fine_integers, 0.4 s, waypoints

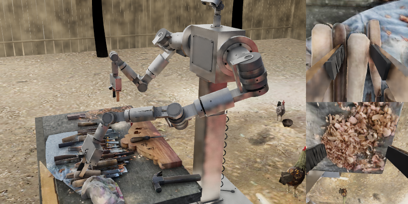R 424 -530 119, 1 2 -100, 2 -100 -2, 96. L 803 267 47, 50 2 -86, 5 -100 0, 41. Camera 946 1674 908, -32 -88 -34, -94 34 0
42402,-53027,11898,-31172,-237,-191,9600,80337,26671,4739,-30210,-699,-8140,4141

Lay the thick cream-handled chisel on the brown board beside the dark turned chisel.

42402,-53027,11896,-31172,-237,-190,9600,80337,26587,4433,-30209,-692,-8139,0
